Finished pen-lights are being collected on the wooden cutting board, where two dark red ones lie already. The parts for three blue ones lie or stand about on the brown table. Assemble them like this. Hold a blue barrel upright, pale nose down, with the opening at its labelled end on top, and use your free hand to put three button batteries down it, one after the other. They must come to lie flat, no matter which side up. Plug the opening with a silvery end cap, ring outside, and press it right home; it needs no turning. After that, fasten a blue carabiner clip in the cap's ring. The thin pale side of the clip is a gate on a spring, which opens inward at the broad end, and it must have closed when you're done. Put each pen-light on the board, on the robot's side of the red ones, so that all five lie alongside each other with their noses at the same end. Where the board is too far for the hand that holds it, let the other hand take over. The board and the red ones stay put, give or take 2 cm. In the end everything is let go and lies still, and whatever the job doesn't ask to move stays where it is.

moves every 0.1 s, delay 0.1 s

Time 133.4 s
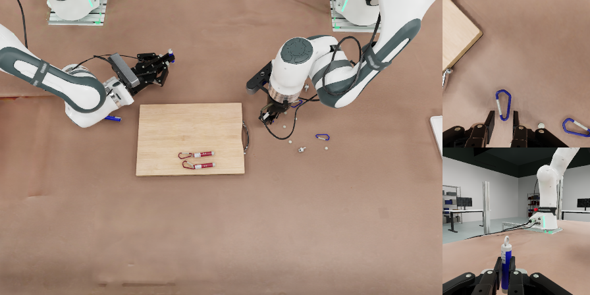C572 R460737407579499562562501421013e335647400 L540756360498600499572502569027e621615408

L502502502
L502503501
L502502500
L501501499
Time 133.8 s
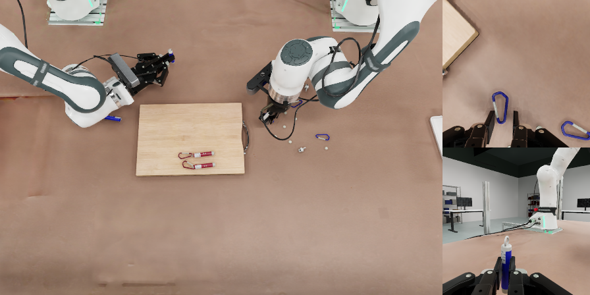C572 R460737407579499562562501421013e335647400 L541757361499600500572501569027e620615408

L500499497
L500499497
L500501497
L500502497
L500503497
L500503497
L500503497
L500503498
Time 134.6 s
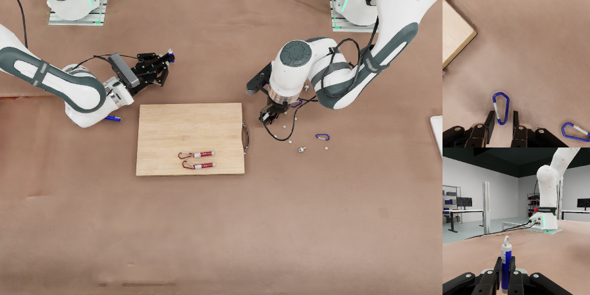C572 R460737407579499562562501421013e335647400 L541758361499600500572501569027e620616407

L501503498
L501503498
L501503498
L501503498
L501503498
L501503498500500499473
L501503498500500499473
L501503498501500499475
L500500500500500500500
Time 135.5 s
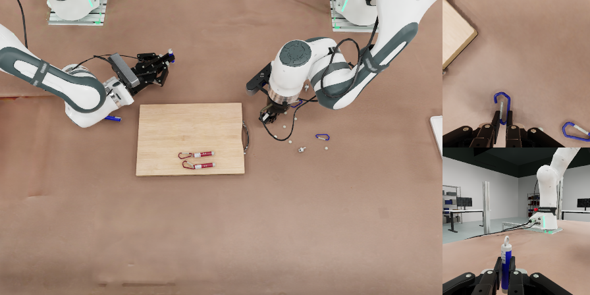C572 R460737407579499562562501421013e335647400 L541758361499600500572501569013e620616407

hold
hold
L500500500500500500514
L500487500500500500488
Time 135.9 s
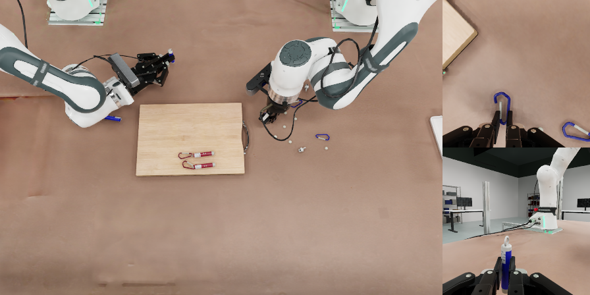C572 R460737407579499562562501421013e335647400 L541758361499600500572501569013e620616407

L500474500500500500488
L495458503500500500479
L490442507500501500488
L484443514500502498488
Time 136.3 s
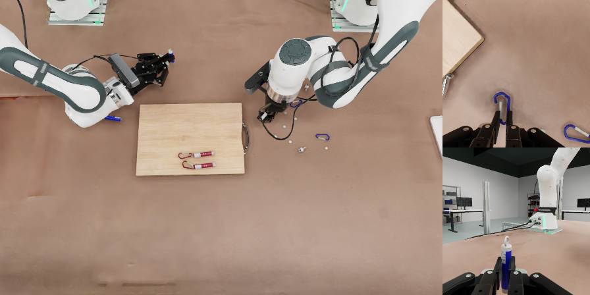C572 R460737407579499562562501421013e335647400 L538755361497600500571502570012e620615408

L480450519499503496488
L476460524499503496490
L472467527500503496490
L469471528500502497490
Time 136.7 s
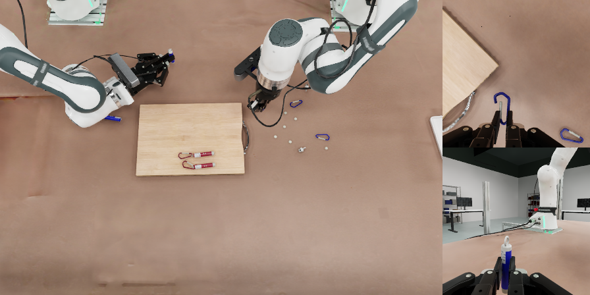C572 R460737407579499562562501421013e335647400 L529744365496600500573503568013e619610413

L469472526500501497490
L468471526500500497490
L468471525500500497490
L467470525500500497490
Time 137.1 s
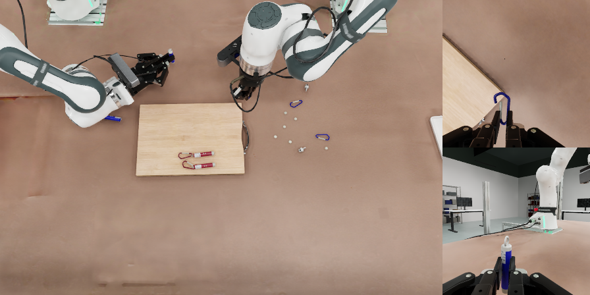C572 R460737407579499562562501421013e335647400 L518739373497600500575502567013e613610414

L466471526
L466471526
L465472527
L465472527501500498490
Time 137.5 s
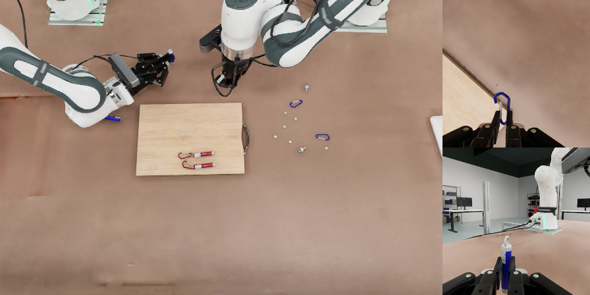C572 R460737407579499562562501421013e335647400 L506734380498600499575503566012e608610416

L463473527
L463474527503500498490
L461476528503500498490
L460478528504500499490
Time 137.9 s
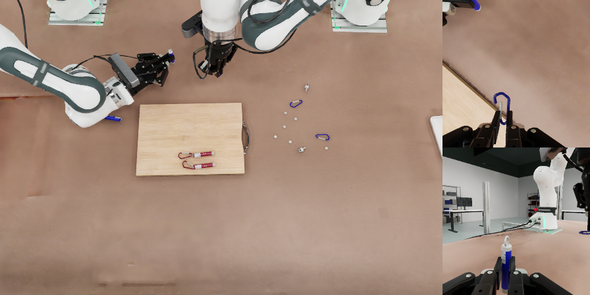C572 R460737407579499562562501421013e335647400 L497729386498600497576503565012e602610418

L460480528504500499490
L459485528504500499490
L459488527504500499490
L458491527504501498490
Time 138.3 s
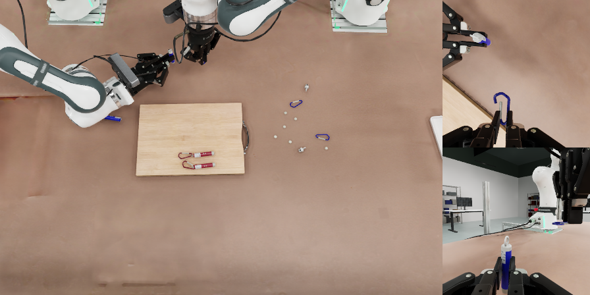C572 R460737407579499562562501421013e335647400 L483724395498600497576503565012e595613419

L460495525503501498490
L463497521503501499490
L469499517
L475498512
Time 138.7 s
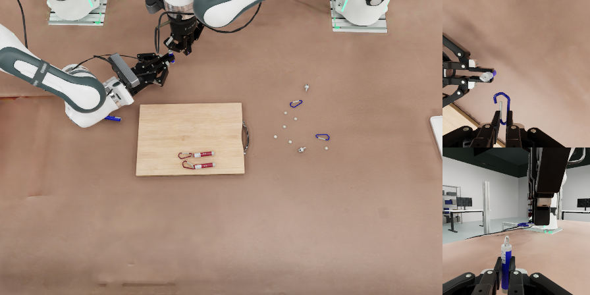C572 R460737407579499562562501421013e335647400 L472724403499600499577501564012e586618419

L480497508
L485494504
L490495502
L493496500
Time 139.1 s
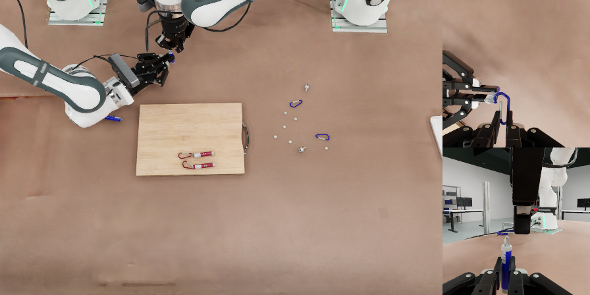C572 R460737407579499562562501421013e335647400 L466727406499600501577501564012e582622419

L496498500
L497499500
L497497500
L497496500
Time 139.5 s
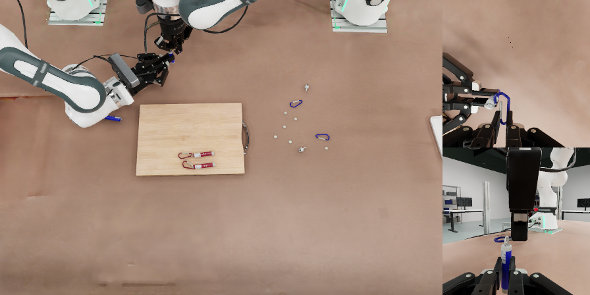C572 R460737407579499562562501421013e335647400 L466729407499600501577500564012e580624419

L496495499
L496493499
L496492499
L496490500
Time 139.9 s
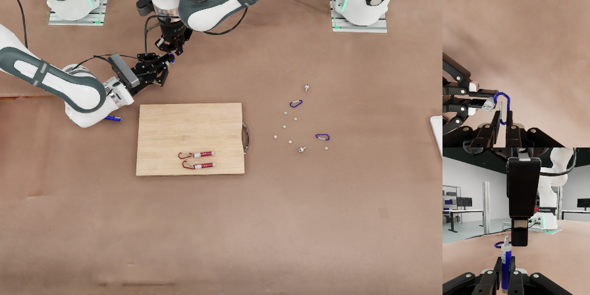C572 R460737407579499562562501421013e335647400 L466731407500600501577500564012e580625419

L496490500
L495489499
L495489499
L496490499
L498492499
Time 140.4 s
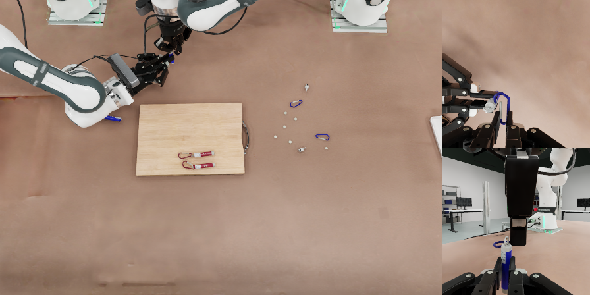C572 R460737407579499562562501421013e335647400 L465730407499600500577500564012e579625419

L501494499
L502496500
L503498501
L504499503
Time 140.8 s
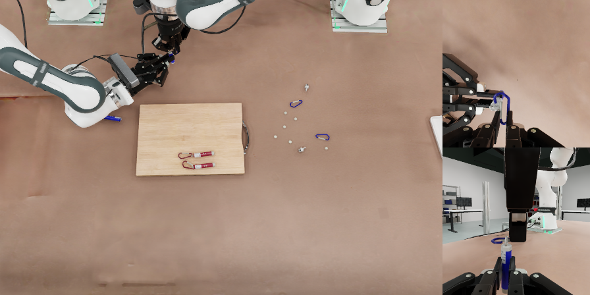C572 R460736407579499562562501421013e335646400 L464728406499600500577501564012e579625419

L503500503
L503500502
L503500501
L502500501
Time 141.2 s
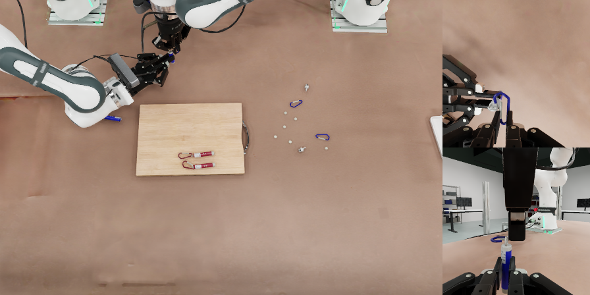C572 R460736407579499562562501421013e335647400 L464728406499600500577500564012e579625419

L502500501
L502500501
L502501501
L502501501
L502501501
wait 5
L499498500
L498498499
L498497499
L497497498
L497497498
L497497498
L497497498
L497497498
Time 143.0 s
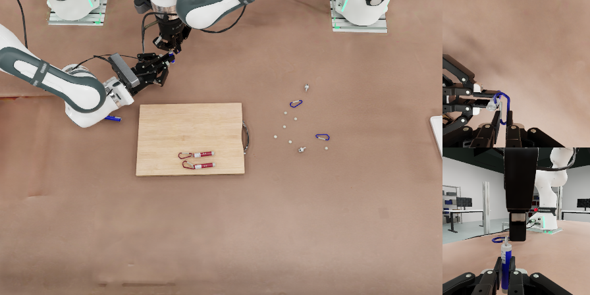C572 R460736407579499562562501421013e335647400 L465728407500600501577500563012e580625419

L497497498
L497497499
L498498500
hold
hold
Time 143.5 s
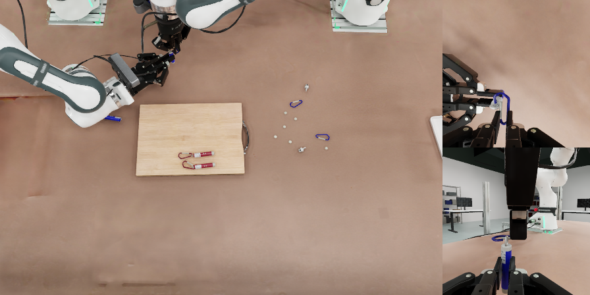C572 R460736407579499562562501421013e335647400 L464728406499600500577500564012e580625419

hold
L500501500
L501502498
L503502496
L503502494
L504502493
L505502491
L506503491
L507503491
L506503492
L506503493
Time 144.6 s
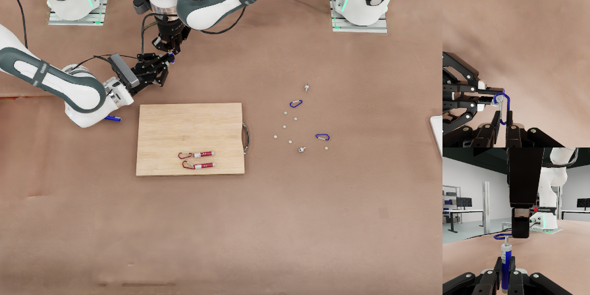C572 R460737407579499562562501421013e335647400 L464727405499600501577500563012e580625419

L505503494
L505503494
L505503494
L505503494
L505503494
L505502494
L504501496
hold
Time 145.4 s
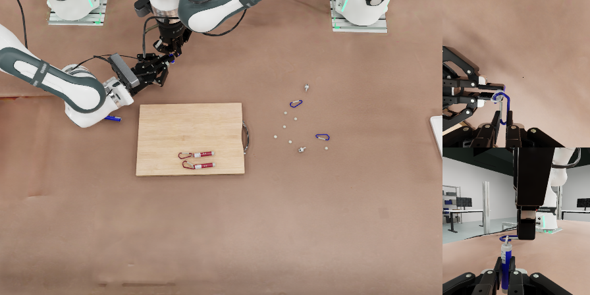C572 R460737407579499562562501421013e335647400 L465728403499600501577500564012e580625418

L500500503
L499500505
L499500505
L499499504
